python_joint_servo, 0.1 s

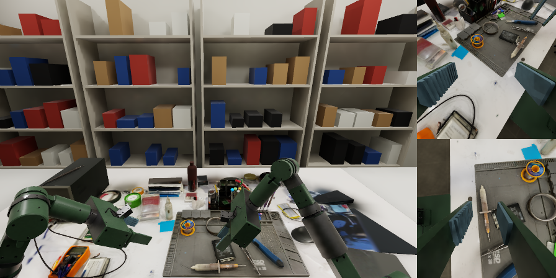R joints 156 -89 -115 -76 59 111 -35, 589 -44 116, 5 52 -86, 99 -11 -1, 36. L joints -124 -80 117 -130 -39 104 -6, 593 201 153, 46 -54 -71, -76 -65 0, 86. Torso joints 560. Base. Camera 123 -2 594, 95 0 -32, -1 -100 0
right.servo_j([2.728, -1.545, -2.009, -1.325, 1.028, 1.941, -0.608])
right.gripper.move(0.036)
left.servo_j([-2.156, -1.388, 2.037, -2.270, -0.684, 1.818, -0.108])
left.gripper.move(0.086)
torso.move(0.560)
base.move(0.000, 0.000, 0.000)

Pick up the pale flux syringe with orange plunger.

right.servo_j([2.729, -1.552, -2.018, -1.299, 1.037, 1.932, -0.648])
right.gripper.move(0.035)
